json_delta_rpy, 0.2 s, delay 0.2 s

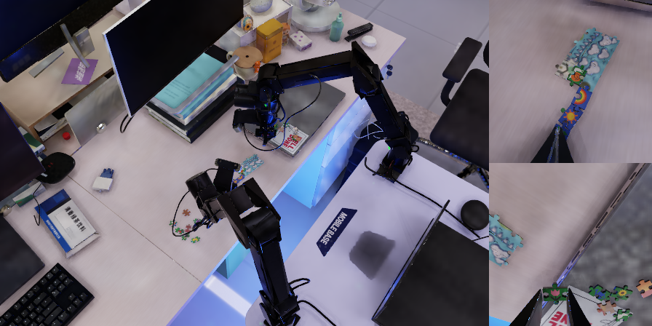R 351 -109 52, -2 -2 -100, 53 -85 0, 19. L 348 78 13, 26 -73 -63, -94 -34 0, 0. Camera -120 610 1219, 33 -43 -84, -79 -61 0

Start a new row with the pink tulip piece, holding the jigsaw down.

{"right": {"position": {"x": 4.4, "y": 11.9, "z": -1.7}, "rotation": {"roll": 0.0, "pitch": 0.2, "yaw": 21.4}, "grip": 0.15}}
